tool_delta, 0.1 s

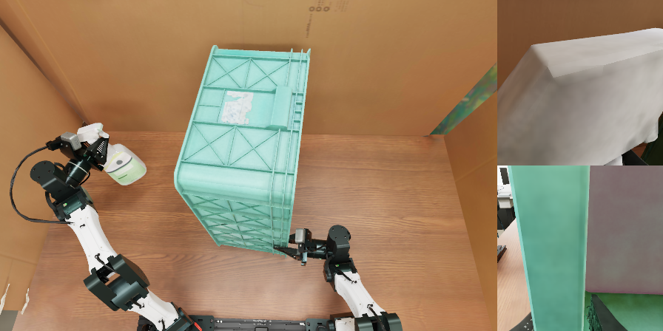R 70 983 216, -99 8 14, 14 0 99, 18. L -448 779 483, 39 0 92, 90 -21 -38, 39. Camera 1178, -2 90 44, 100 2 0

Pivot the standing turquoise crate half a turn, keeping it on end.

R496499504500499501497 L500500500500500500461
